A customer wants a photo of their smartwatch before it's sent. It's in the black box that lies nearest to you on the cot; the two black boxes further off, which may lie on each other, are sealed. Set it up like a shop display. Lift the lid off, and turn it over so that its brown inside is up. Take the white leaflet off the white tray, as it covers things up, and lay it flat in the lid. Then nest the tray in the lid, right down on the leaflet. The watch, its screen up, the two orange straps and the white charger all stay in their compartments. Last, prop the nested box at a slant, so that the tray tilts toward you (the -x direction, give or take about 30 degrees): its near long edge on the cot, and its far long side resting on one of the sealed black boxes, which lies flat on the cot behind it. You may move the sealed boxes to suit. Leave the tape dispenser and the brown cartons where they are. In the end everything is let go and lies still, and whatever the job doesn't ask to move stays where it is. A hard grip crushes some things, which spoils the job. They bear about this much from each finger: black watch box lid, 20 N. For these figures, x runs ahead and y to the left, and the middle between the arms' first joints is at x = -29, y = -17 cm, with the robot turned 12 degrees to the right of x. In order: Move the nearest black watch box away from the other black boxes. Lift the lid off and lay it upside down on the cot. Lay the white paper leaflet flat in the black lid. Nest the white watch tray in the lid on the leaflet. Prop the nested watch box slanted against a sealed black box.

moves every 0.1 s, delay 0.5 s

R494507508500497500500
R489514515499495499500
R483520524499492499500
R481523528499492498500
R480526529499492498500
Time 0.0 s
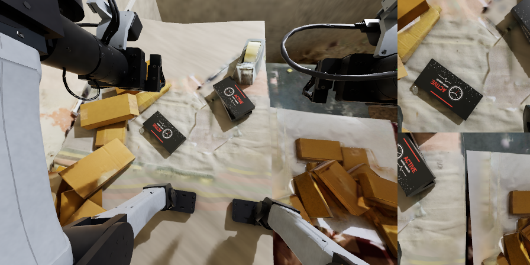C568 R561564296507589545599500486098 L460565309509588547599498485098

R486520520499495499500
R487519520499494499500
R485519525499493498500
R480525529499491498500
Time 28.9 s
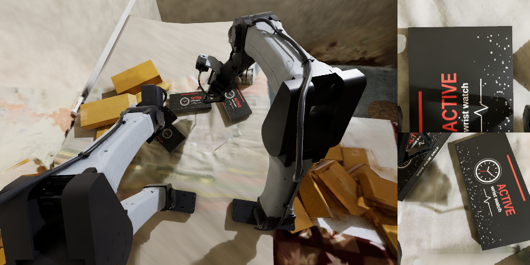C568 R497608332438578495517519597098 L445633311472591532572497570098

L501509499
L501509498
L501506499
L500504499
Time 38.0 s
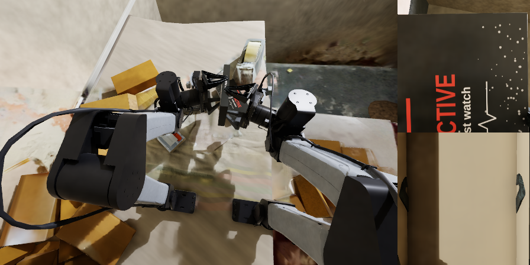C568 R511595314415507552496598480098 L513597326596506529501402517091

hold
R501500501500500499495
R501500501500500499495
R501499501500500499495
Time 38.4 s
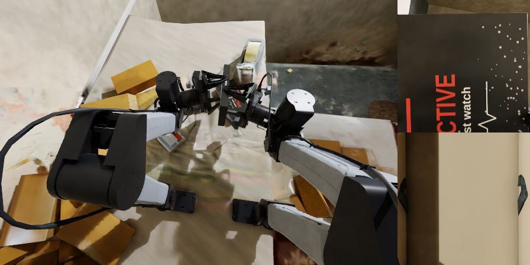C568 R511595315415507552496598480098 L513597326596506529501402517091

R500498501501500499495
R500498501501500500495 L500498501
R500497501501500500495 L500496501
R500498501501500500495 L500496501
R500498501501500500495 L500496501
R500498501501500500508 L500497501
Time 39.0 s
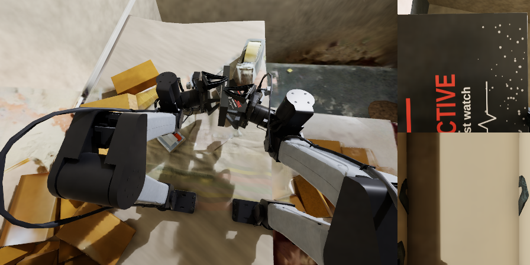C568 R511596315415508552496598480092 L513598326596506528501402518091

R500498501 L500497501
R500498501 L500497501
R500498501 L500497501
R500498501 L500497501
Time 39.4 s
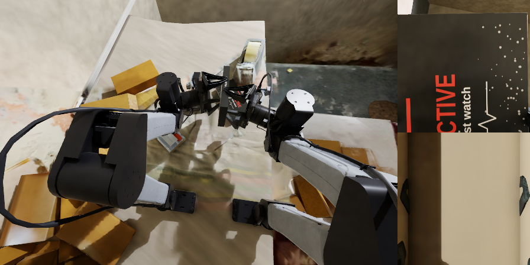C568 R511596315415508552496598479091 L513598326596506528501402518091

R500498501 L500497501
R500498501 L500497501
R500498501 L500497501
R500498501 L500497501
L500498501
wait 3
L500499500500500500514
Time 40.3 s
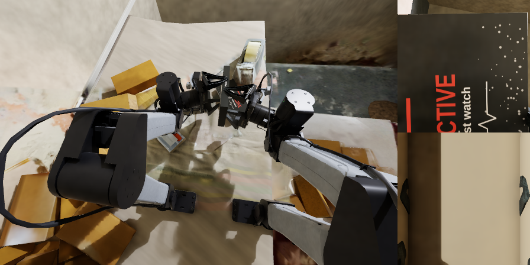C568 R511595315415507552496598480091 L513598326596506528501402518091

L500499500500500500507
hold
hold
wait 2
L494500501
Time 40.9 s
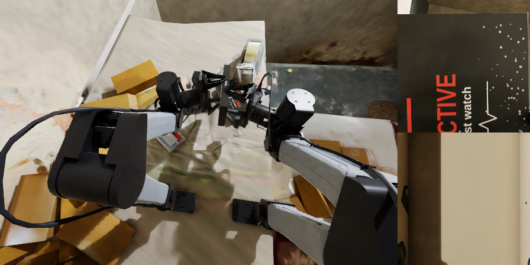C568 R511595315415507553496598480091 L513597326596506528501402518095

L488501502
L480501502500500499500
L473501503500499499500
R499504497499500496500 L466501503499498499500
R498506494499500492500 L462502502499498499500
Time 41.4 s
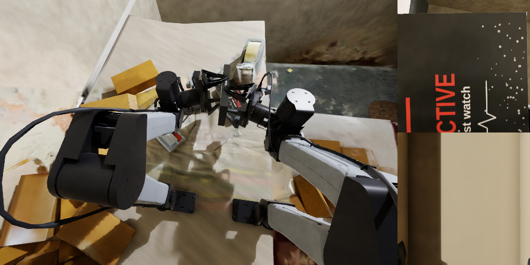C568 R511595315415507553496598481091 L513597326596506528501401517097

R496507490501500484500 L467504496496499505500
R494503488506499477500 L475506489494500510500
R494502488510499472500 L479499485503501516500
R495504490512498470500 L476493488511501521500
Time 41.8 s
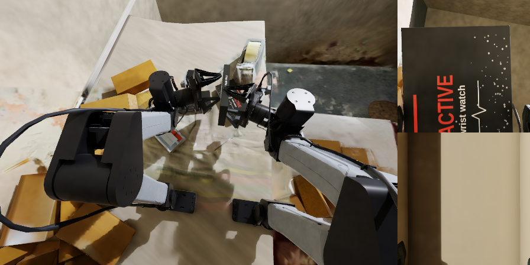C568 R511596315415508552496598479091 L507596328595505531500401517097

R497507491511499470500 L474497491512501524500
R498510492508499470500 L472502495513501526500
R499512491506500470500 L471507496510501527500
R500512492505500470500 L470510495506500527500
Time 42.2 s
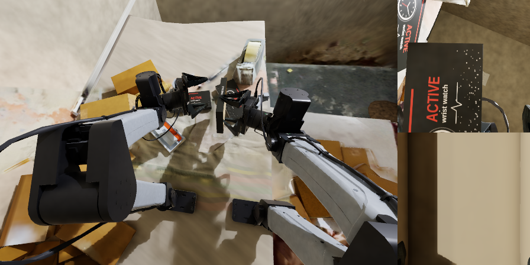C568 R509601310417526549509593465091 L497600326593517532503408539097

R501512491504501471500 L470511494503500527500
R502512492503501471500 L469511493499499526500
R503513492503502471500 L468512491497498526500
R504513492502502471500 L467512491495498526500
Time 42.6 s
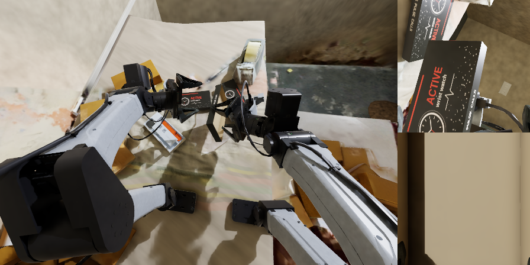C568 R505605304426548547536587467091 L490599320588537530521413544097

R505513491501503471500 L467512489493498526500
R506512492501503471500 L466512489493497526500
R506512492501504471500 L466513488492497526500
R506515492500505471500 L465512487491496525500
